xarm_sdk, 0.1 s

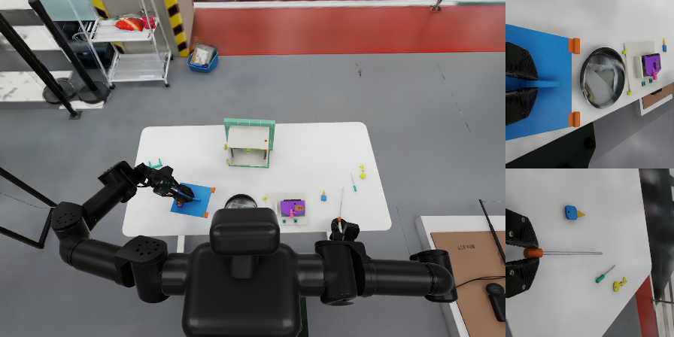R 302 -392 34, 82 -18 -54, -24 -97 -3, 12. L 376 248 94, -13 -70 -70, -98 17 1, 8. Camera -122 -30 1256, 49 1 -87, 1 -100 -1
right.set_servo_cartesian([301.5, -392.5, 34.0, -176.4, -57.5, -16.8])
right.set_gripper_position(106)
left.set_servo_cartesian([375.9, 248.4, 94.5, 179.1, -45.2, -99.3])
left.set_gripper_position(73)

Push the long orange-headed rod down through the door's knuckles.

right.set_servo_cartesian([307.7, -383.9, 63.1, -178.6, -60.2, -12.4])
right.set_gripper_position(0)
left.set_servo_cartesian([376.3, 247.0, 117.3, 178.9, -45.8, -98.7])
left.set_gripper_position(0)
